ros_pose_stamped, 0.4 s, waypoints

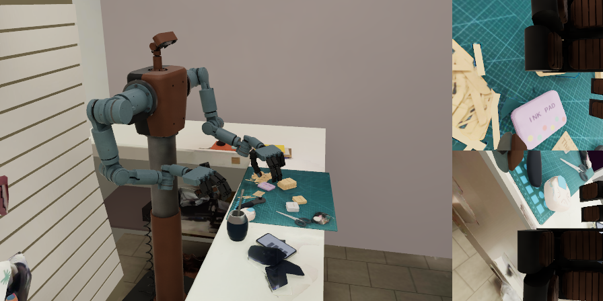R 376 -213 88, 31 19 -93, -66 75 -6, 83, tips -75 -61 116, -96 -156 118, -74 -170 114, -14 -81 61, 6 -92 53. L 507 109 55, 3 0 -100, 90 -43 3, 92, tips -76 63 115, -95 166 113, -71 180 110, -12 82 61, 8 92 53. Camera 949 -1674 855, -32 88 -34, 94 35 0
right_pose: {position: {x: 0.3764, y: -0.2132, z: 0.0882}, orientation: {x: -0.354, y: 0.917, z: 0.034, w: 0.180}}
right_gripper: {position: 0.0832}
right_thumb: {thumb_x: -0.0749, thumb_y: -0.0615, thumb_z: 0.1163}
right_index: {index_x: -0.0964, index_y: -0.1563, index_z: 0.1181}
right_middle: {middle_x: -0.0736, middle_y: -0.1704, middle_z: 0.1144}
right_ring: {ring_x: -0.0142, ring_y: -0.0814, ring_z: 0.0610}
right_little: {little_x: 0.0056, little_y: -0.0917, little_z: 0.0526}
left_pose: {position: {x: 0.5073, y: 0.1093, z: 0.0554}, orientation: {x: 0.844, y: 0.536, z: 0.014, w: 0.010}}
left_gripper: {position: 0.0918}
left_thumb: {thumb_x: -0.0763, thumb_y: 0.0633, thumb_z: 0.1147}
left_index: {index_x: -0.0947, index_y: 0.1661, index_z: 0.1134}
left_middle: {middle_x: -0.0712, middle_y: 0.1797, middle_z: 0.1103}
left_ring: {ring_x: -0.0121, ring_y: 0.0823, ring_z: 0.0610}
left_little: {little_x: 0.0083, little_y: 0.0916, little_z: 0.0526}

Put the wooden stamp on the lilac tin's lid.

right_pose: {position: {x: 0.3764, y: -0.2133, z: 0.0881}, orientation: {x: -0.354, y: 0.917, z: 0.035, w: 0.180}}
right_gripper: {position: 0.0850}
right_thumb: {thumb_x: -0.0744, thumb_y: -0.0621, thumb_z: 0.1159}
right_index: {index_x: -0.0964, index_y: -0.1562, index_z: 0.1182}
right_middle: {middle_x: -0.0736, middle_y: -0.1702, middle_z: 0.1144}
right_ring: {ring_x: -0.0142, ring_y: -0.0817, ring_z: 0.0616}
right_little: {little_x: 0.0056, little_y: -0.0917, little_z: 0.0528}
left_pose: {position: {x: 0.4989, y: 0.2404, z: 0.0575}, orientation: {x: 0.902, y: 0.423, z: 0.079, w: -0.031}}
left_gripper: {position: 0.0940}
left_thumb: {thumb_x: -0.0761, thumb_y: 0.0633, thumb_z: 0.1146}
left_index: {index_x: -0.0948, index_y: 0.1665, index_z: 0.1133}
left_little: {little_x: 0.0083, little_y: 0.0917, little_z: 0.0528}
